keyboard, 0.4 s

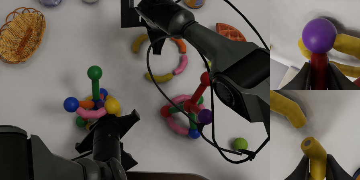R 61 759 471, 12 93 35, 4 -36 93, 16. L -73 754 220, -6 66 75, -85 36 -39, 17. Camera 805, -1 93 36, 100 1 0

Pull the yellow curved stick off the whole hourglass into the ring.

R> f14 w1 x16 L> x13
